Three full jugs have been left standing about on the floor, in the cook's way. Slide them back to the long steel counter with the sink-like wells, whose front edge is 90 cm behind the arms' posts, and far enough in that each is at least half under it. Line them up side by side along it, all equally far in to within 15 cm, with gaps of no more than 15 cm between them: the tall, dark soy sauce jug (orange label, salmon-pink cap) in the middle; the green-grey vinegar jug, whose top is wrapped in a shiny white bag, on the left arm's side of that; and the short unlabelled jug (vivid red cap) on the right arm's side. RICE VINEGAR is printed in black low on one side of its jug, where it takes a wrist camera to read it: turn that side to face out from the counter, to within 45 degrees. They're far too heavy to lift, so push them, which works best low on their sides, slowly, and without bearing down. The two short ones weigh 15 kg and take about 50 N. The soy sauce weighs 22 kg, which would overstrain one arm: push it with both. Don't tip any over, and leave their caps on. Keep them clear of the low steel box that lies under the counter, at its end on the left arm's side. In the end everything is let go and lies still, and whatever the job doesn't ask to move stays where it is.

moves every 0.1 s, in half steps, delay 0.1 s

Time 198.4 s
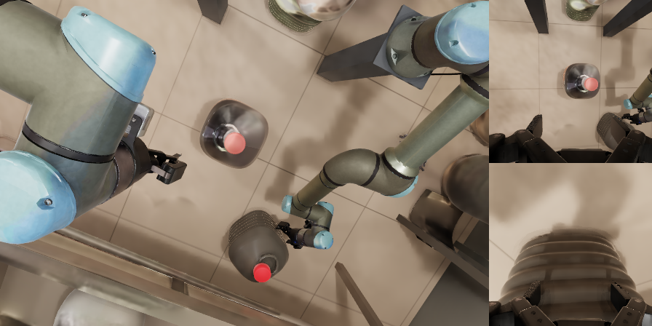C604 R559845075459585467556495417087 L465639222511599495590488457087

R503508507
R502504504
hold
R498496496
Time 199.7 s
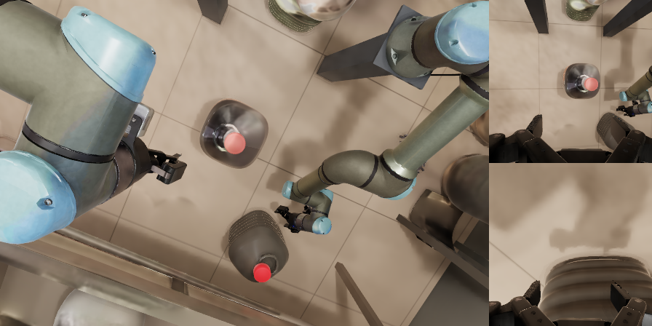C604 R558858095457587476550501414087 L465639222511599495590488457087

R502554684514518502500
R509540689515518504500
R513524689513518505500
R520510680513516505500
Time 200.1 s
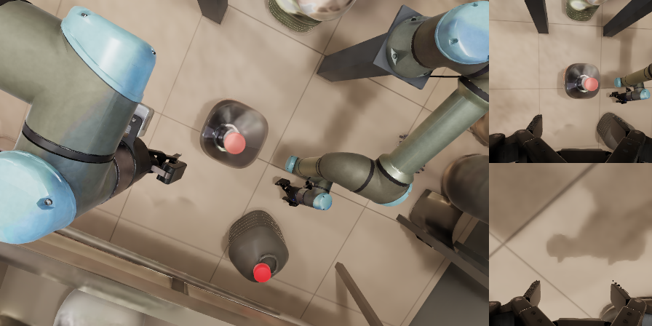C604 R560868134453588491539512409087 L465639222511599495590488457087

R521496664512514503500
R520488636510510502500
R516486603507508501500
R510488561503506501500
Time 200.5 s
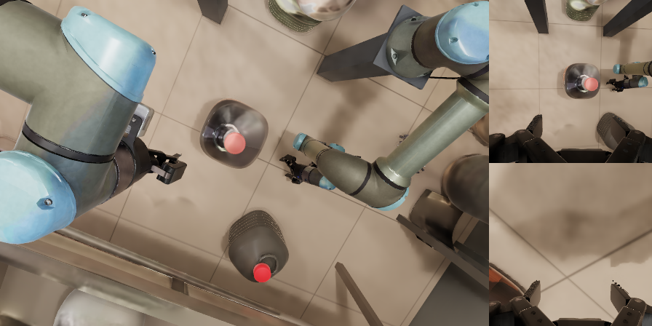C604 R564867161451587500533519407087 L465639222511599495590488457087

R503492525
R497496503
hold
hold
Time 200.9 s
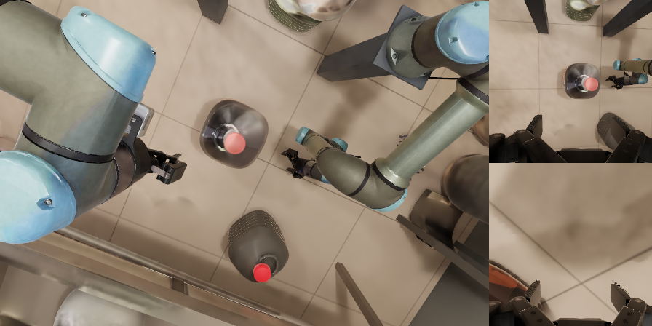C604 R565867164451587501531519407087 L465639222511599495590488457087

hold
R487500525504504500500
R466498599516516502500
R445492698533532500500
R445478782547544496500
R471458820554550493500
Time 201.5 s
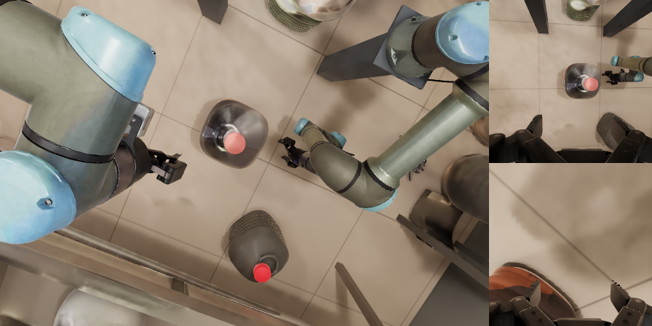C604 R556865194453585525515535408087 L465639222511599495590488457087

R493468707535532495500
R519454698534530493500
R538442696534530489500
R556426727541536484500
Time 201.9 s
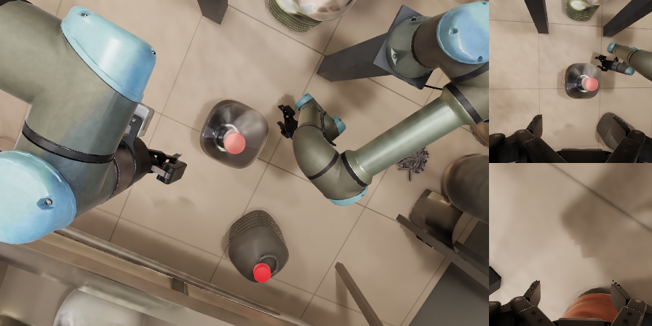C604 R559856238467576555498558418087 L465639222511599495590488457087

R541448635526524488500
R523476560511510495500
R507494515
hold
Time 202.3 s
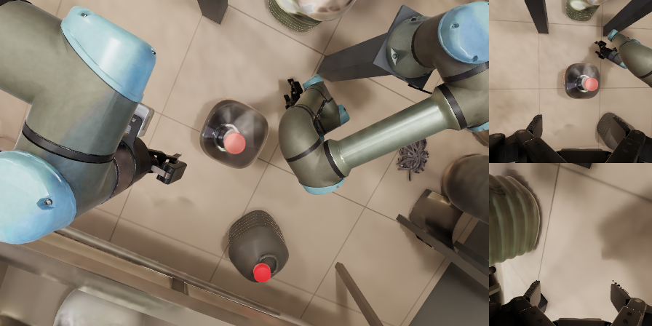C604 R563849254476571566492566426087 L465639222511599495590488457087

R505500502
R505500502
R505500502
hold
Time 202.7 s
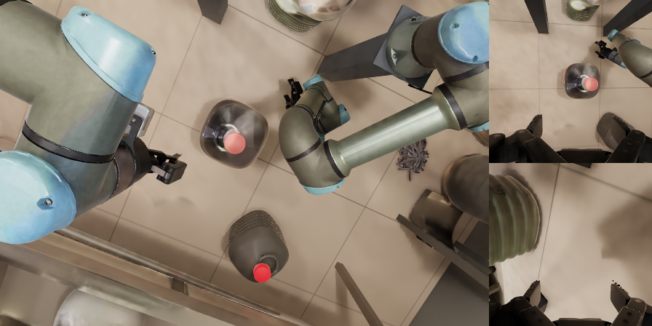C604 R564849255476571566493567426087 L465639222511599495590488457087

hold
R500506500497504499500
R498522501488510497500
R493544499471520493500
R484562494457528493500
R472566486446534496500
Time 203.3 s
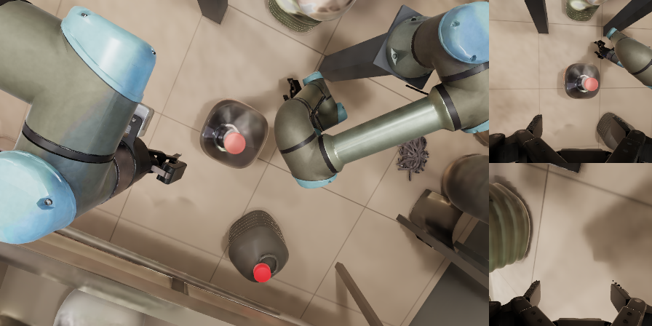C604 R563856254485581557487555418087 L465639222511599495590488457087

R455562483442534502500
R436550480439530510500
R422534483442524517500
R414516490447520524500
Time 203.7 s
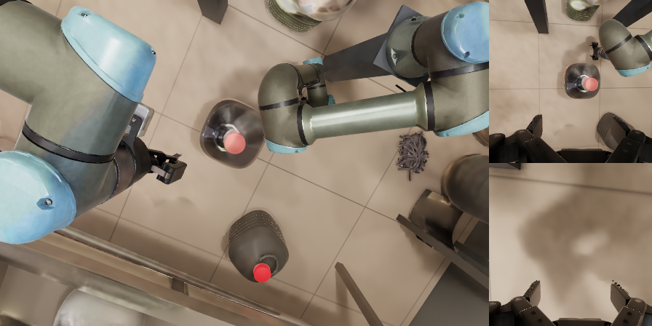C604 R555865252490595529470525408087 L465639222511599495590488457087

R419502499456516524500
R432496504469512523500
R456494505481506515500
R479496503493502508500
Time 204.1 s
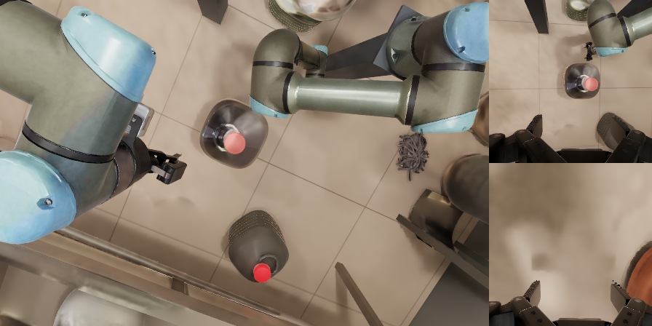C604 R540866251477597504459494409087 L465639222511599495590488457087

R492498501
hold
hold
hold
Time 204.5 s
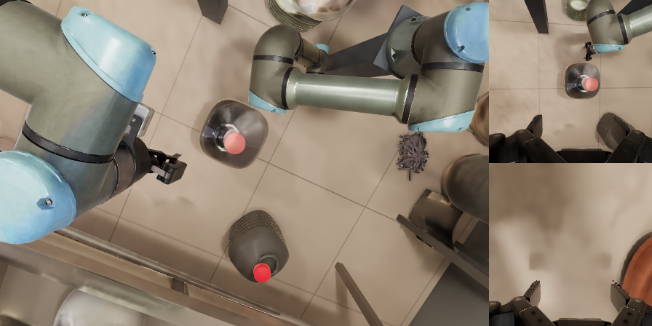C604 R540866251476597503459493409087 L465640222511599495590488457087

L499510498502500499500
L498538495507498497500
L498580490515498493500
L501624488523496487500
L506662493528496485500
L513694505536496482500
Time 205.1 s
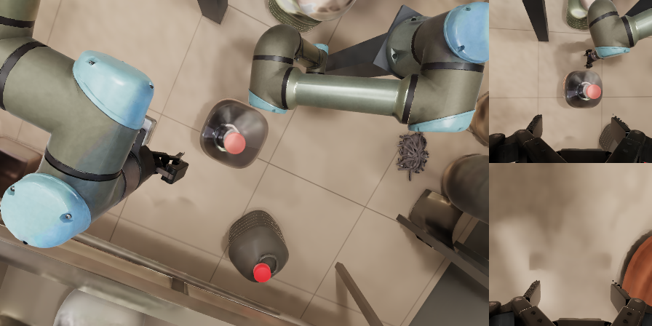C604 R539865251476597503459493409087 L464655220516599505590488457087

L523720522540494482500
L535738543546494479500
L549748570547492477500
L563748596550492475500
